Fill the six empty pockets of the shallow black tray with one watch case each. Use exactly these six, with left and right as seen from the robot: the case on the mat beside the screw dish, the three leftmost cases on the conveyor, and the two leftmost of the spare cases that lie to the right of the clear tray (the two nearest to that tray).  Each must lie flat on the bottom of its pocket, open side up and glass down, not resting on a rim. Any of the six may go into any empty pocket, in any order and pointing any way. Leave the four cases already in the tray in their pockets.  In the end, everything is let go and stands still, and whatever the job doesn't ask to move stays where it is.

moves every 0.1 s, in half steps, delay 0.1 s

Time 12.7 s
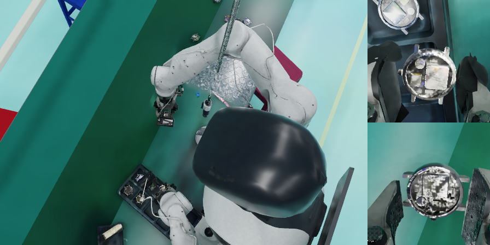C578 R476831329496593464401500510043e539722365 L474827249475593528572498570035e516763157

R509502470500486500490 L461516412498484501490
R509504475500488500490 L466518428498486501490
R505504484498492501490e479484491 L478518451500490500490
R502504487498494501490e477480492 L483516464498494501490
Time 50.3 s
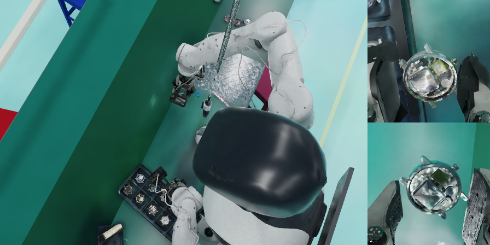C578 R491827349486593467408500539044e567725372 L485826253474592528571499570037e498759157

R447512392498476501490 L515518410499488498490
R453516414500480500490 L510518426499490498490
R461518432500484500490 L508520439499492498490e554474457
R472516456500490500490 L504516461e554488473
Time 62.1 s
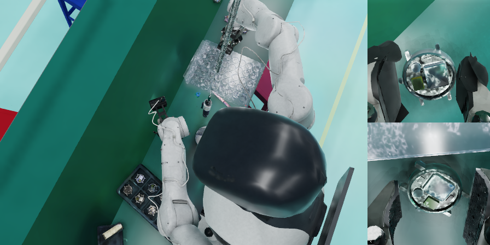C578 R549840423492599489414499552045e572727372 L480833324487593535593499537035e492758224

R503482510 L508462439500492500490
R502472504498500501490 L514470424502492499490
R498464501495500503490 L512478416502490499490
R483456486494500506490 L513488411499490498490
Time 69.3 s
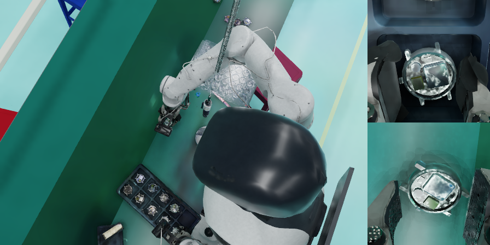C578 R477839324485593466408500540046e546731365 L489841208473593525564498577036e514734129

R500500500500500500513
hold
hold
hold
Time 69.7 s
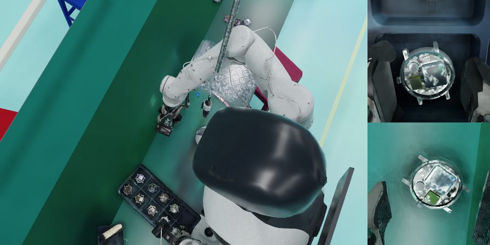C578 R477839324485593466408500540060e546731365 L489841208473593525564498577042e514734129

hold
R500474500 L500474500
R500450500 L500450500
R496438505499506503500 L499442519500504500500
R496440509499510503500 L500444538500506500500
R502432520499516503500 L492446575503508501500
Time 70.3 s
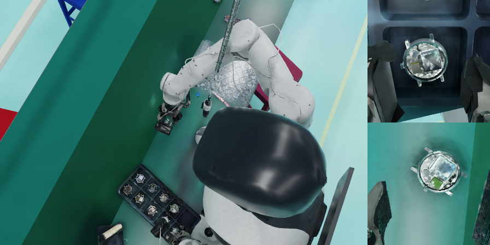C578 R478831324485593466409500542060e550727368 L489832210474593524565499576042e511732128

R501420527497520504500 L492450600503510501500
R507416542498520505500 L489462627504512503500e509602563
R512418555498520505500e576474518 L487474636505512502500e508616587
R518438572499522503500e578482515 L489486640504510500500
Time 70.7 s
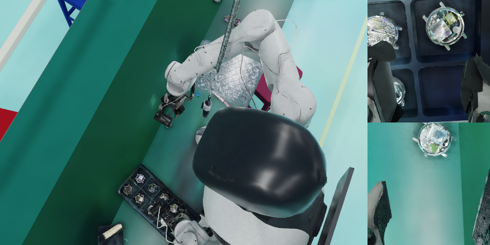C578 R480818329480592467415500552060e558721372 L488824226475593525571500571042e510742135

R523458581497524504500 L486492637503512501500
R531482588497524504500 L487498641503514501500
R532492592497522504500 L486500637503514501500
R529502596499522503500 L487502636503512501500
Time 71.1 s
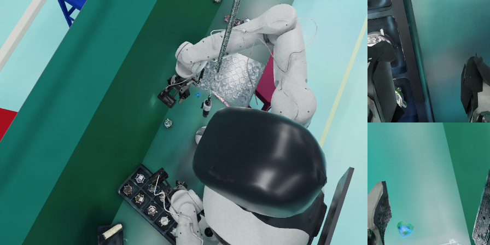C578 R486809347472591469425499566060e574717374 L486823256478593529577499563042e507763160

R530508598500524500500 L486502635501512502500
R532510597498524501500 L491502635500514500500
R532510597499524503500 L489502635500514500500
R534510597498522501500 L488506634500512500500
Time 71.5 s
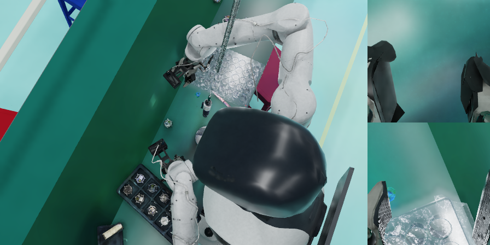C578 R491810366466590473437499577060e582715373 L484824283481593531583499556042e502769185

R535510595498522501500 L487508632501512502500
R534514593498524501500 L491512626501512502500
R533518587498522501500 L492516620500512500500
R529522571500518500500 L492518600500510500500
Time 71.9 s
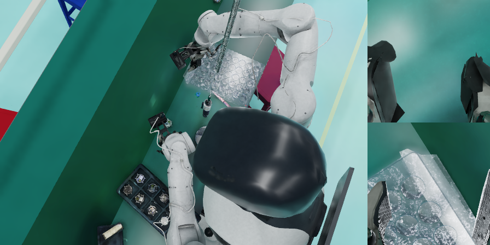C578 R498812384460589477449499586060e586715373 L482826309483593534588499548042e499767209

R524522557500514500500 L491518580498508501500
R516520539500510500500 L494520553
R512518526500508500500e499514498 L498514538500502500500
R506510511e501512497 L498510517e490486519
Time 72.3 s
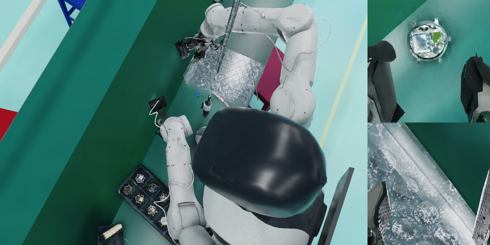C578 R502815395458589481458499591060e586716373 L480830324484593534590499543042e499762224

R504504503 L499502507e488492507
R501502502 L496500500
hold
hold
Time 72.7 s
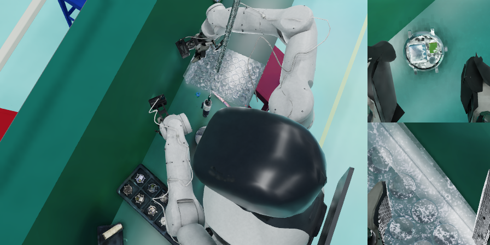C578 R502816396457589481459499591060e586717373 L480830325485593534590499543042e498760226

hold
hold
L497508499499500498521
L496516500499500498521
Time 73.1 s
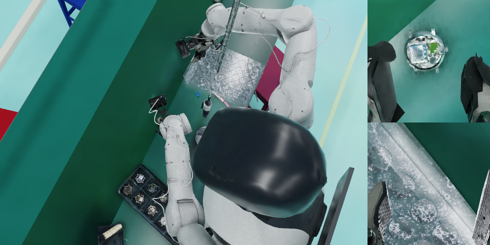C578 R502816396457589481459499591060e586717373 L480831325485593534590499543046e498760226

L494522501500500500513
L496526500
L497532499
L500534500
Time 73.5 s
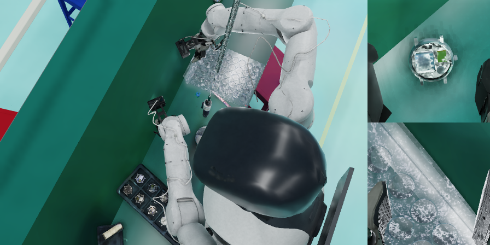C578 R502816396458589481459499591060e586717373 L479835325485593534590499543062e498760227

L504528500e496492509
L504522498e492492507
L495514498
L496512497
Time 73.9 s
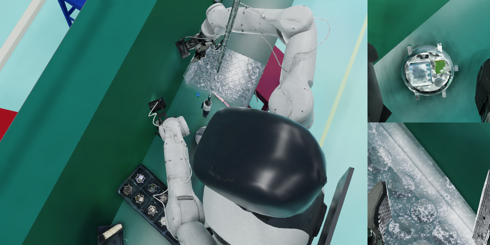C578 R502816396457589481459499591060e586717373 L479841325485593534590498543062e498759229

L501506502
L503500505
L502498504
L502496504
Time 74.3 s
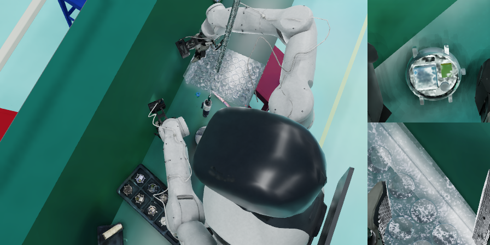C578 R502816396457589481459499591060e586717373 L479842325485593534590499543062e498758229

L502498504
L502498504
hold
hold
hold
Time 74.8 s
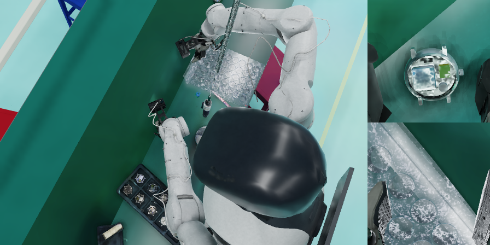C578 R502816396457589481459499591060e586717373 L479842325485593534590499543062e498758229

L500498500500500500463
L500500500500500500463
L500500500500500500475
L499500498500500500490
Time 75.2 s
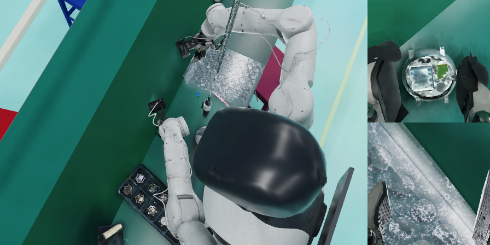C578 R502816396457589481459499591060e586717373 L479842325485593534590499543036e498758229

L499500498500500500491
L499500498500500500491
L499476498
L502450499
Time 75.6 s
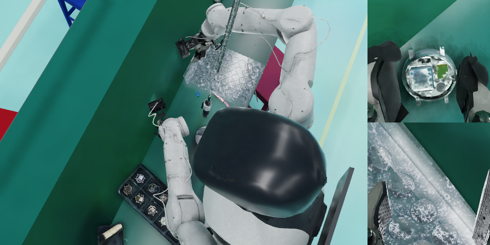C578 R502816396457589481459499591060e586717373 L479841325485593534590499543036e498759228

L503440485501498502490
L505442468501494502490
L515452431500490500490
L524454405502490499490
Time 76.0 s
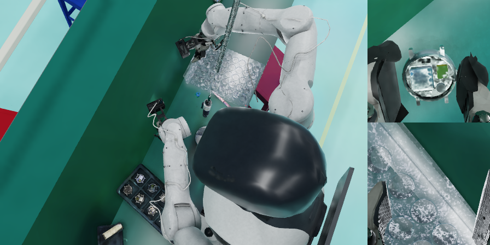C578 R502816396457589481459499591060e586717373 L479831321484593533589499545036e495761223

L529472385502488499490
L531482376502488499490
L534494370502488499490e499512376
L534500370500486500490e508504375
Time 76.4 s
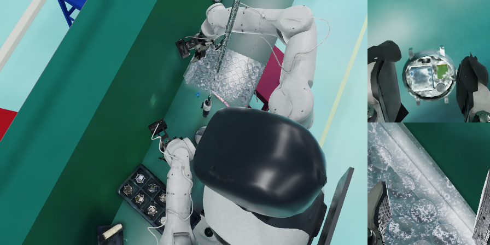C578 R502816396457589481459499591060e586717373 L483824296480593532584499555036e494767198

L533504368500488500490
L538506368501488497490
L534506366499486498490
L533504368499486498490
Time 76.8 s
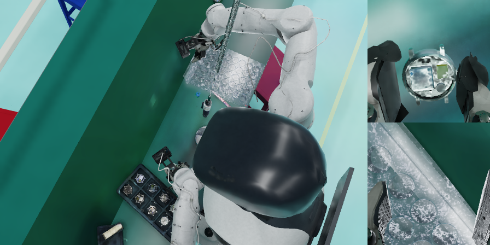C578 R502816396457589481459499591060e586717373 L489825270477593530578499563036e497765173

L532506369499486498490e572462377
L533510368499486498490e585450379
L538516368498486496490
L534518373498486496490
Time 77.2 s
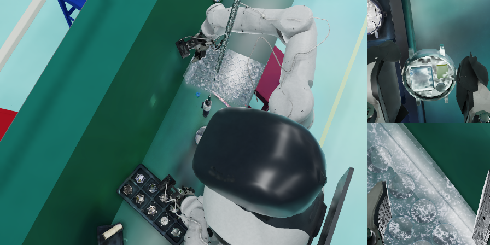C578 R502816396457589481459499591060e586717373 L494826245474592528571499570036e509757149

L527520394497488499490e553432426
L522524411497490499490e555444445
L520522439498492496490
L512518455
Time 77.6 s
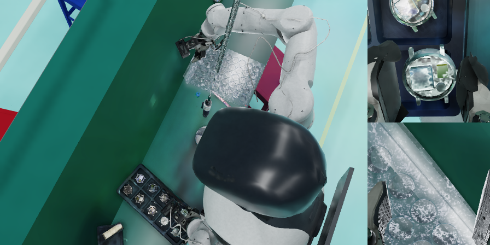C578 R502816396457589481459499591060e586717373 L498830226472593526566499575036e517744135

L506510478
L503506489e516494496
Le515500499
L504502498
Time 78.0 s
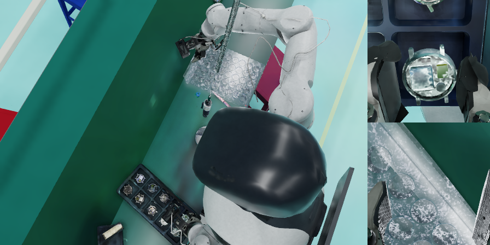C578 R502816396457589481459499591060e586717373 L499831222472593525565499576036e519741133

L504500498
hold
L503506496
L501510497
L502514499
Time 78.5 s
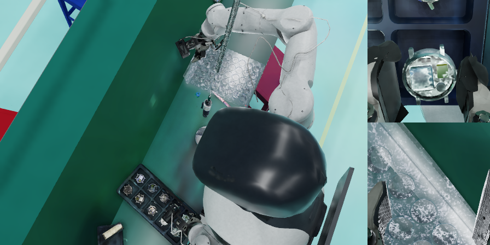C578 R502816396457589481459499591060e586717373 L499832221473593525565499576036e520742133

L501514502e528506505
L501514502e531506506
L503514496
L501514497
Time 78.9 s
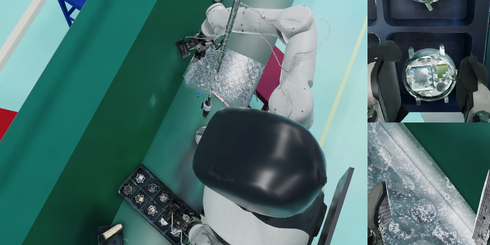C578 R502816396457589481459499591060e586717373 L499835222473593525565499576036e524743134

L502512499
L502512499
L502514499e521504505
L502514499e523506506
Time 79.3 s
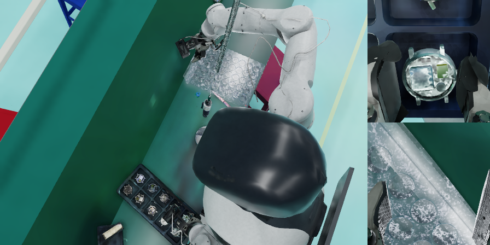C578 R502816396457589481459499591060e586717373 L499837221473593525565499576036e525743135

L502514499
L500512500
L500512500
L498510501
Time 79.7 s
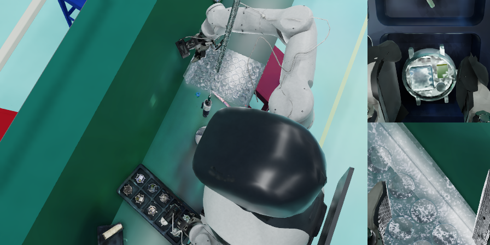C578 R502816396457589481459499591060e586717373 L500840221473593524565499576036e528744136

L498504501
hold
hold
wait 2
L499500503501500502514
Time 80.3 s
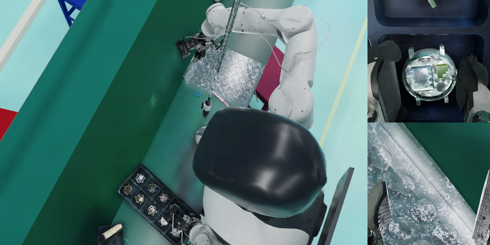C578 R502816396457589481459499591060e586717373 L500841221473593524565499576036e528745136

L499500503501500502507
hold
hold
hold
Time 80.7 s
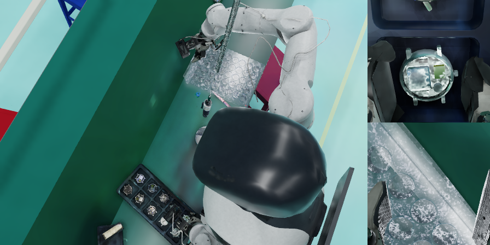C578 R502816396457589481459499591060e586717373 L500841221472593525565499576042e528744136

hold
L499476498
L499450498
L497438499
L497440499
L484430491e495464478
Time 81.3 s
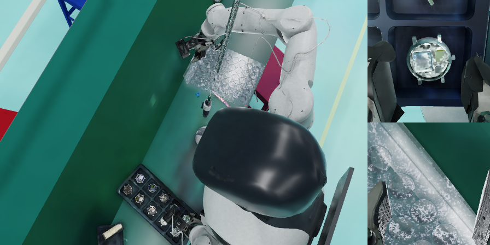C578 R502816396457589481459499591060e586717373 L500834221472593525565499576042e527742134

L471420484e491454471
L447450469
L429486457
L428504455
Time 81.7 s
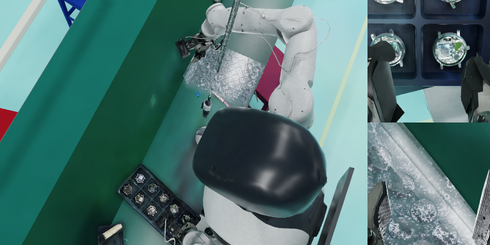C578 R502816396457589481459499591060e586717373 L492821217473593526565498576042e523733128

L438508461
L460510472
L471510479
L488506491
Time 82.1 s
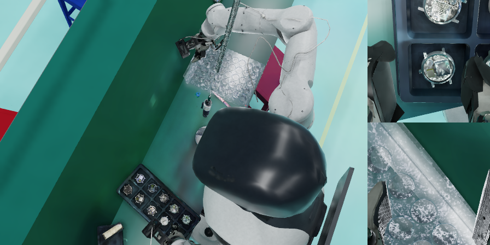C578 R502816396457589481459499591060e586717373 L482823210472593525565499576042e519728126

L495502496
hold
hold
hold
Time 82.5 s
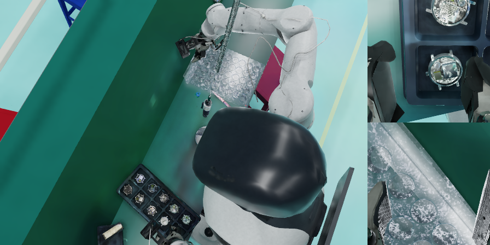C578 R502816396457589481459499591060e586717373 L481823209472593525565499576042e519728126

hold
hold
hold
hold
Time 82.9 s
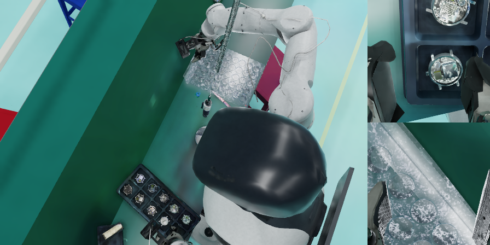C578 R502816396457589481459499591060e586717373 L481823209472593525565499576042e518728126

hold
hold
hold
hold
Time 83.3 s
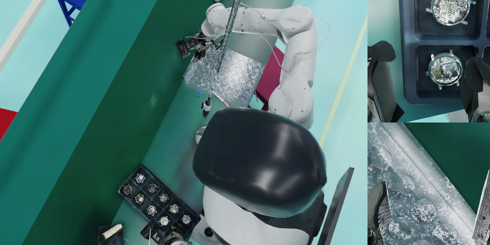C578 R502816396457589481459499591060e586717373 L481823209472593525565499576042e518728126

hold
hold
hold
hold
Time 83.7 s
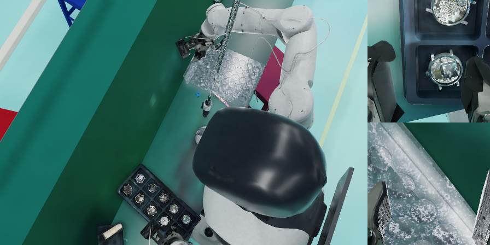C578 R502816396457589481459499591060e586717373 L481823209472593525565499576042e518728126

done
